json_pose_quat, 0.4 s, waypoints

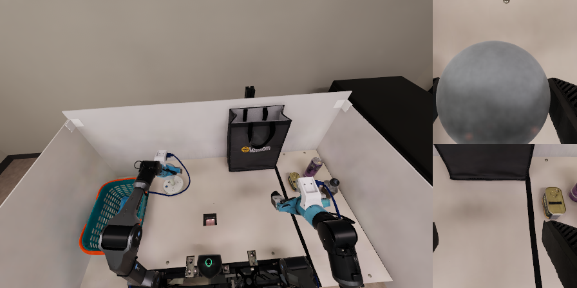R 201 -283 316, 75 0 -66, 2 -100 2, 92. L 448 236 156, 48 -3 -88, -9 -100 -1, 88. Camera -79 -7 931, 67 -2 -74, -7 -100 -3
{"right": {"position": [0.201, -0.283, 0.316], "rotation": [0.005, 0.912, 0.011, 0.409], "gripper": 0.092}, "left": {"position": [0.448, 0.236, 0.156], "rotation": [0.007, 0.967, -0.044, 0.249], "gripper": 0.088}}

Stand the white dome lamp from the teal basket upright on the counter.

{"left": {"position": [0.457, 0.234, 0.139], "rotation": [0.009, 0.962, -0.044, 0.269], "gripper": 0.052}}
